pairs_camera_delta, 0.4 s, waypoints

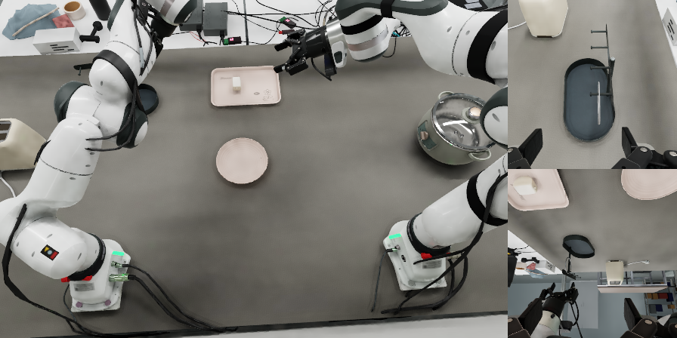R 66 -344 957, -86 17 48, -6 90 -43, 89. L -388 -431 1113, -63 42 65, -13 -89 45, 88. Camera 1081, -1 -44 -90

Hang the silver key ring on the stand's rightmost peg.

R: position x=+0 y=+0 z=+0 | L: position x=+0 y=-1 z=-3 rotation rx=+0.3 ry=+0.0 rz=-0.1 grip=+1
